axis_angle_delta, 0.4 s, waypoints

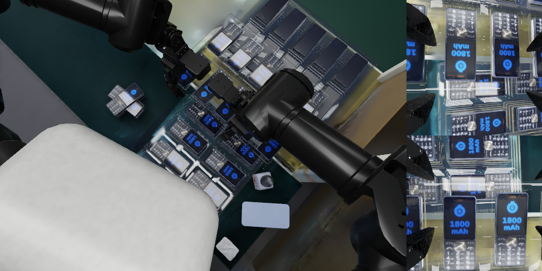R 377 16 108, 2 15 -99, 100 0 2, 78. L 376 198 107, 2 -33 -94, -100 0 -2, 78. Camera 183 -34 891, 13 12 -99, 69 -73 0

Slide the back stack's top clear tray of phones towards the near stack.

right position: -13.6 3.4 0.0; rotation: 0.39 -0.89 -0.24 1.0; gripper: 3.8
left position: -13.7 3.3 0.0; rotation: 0.04 -0.98 -0.20 0.9; gripper: 3.8
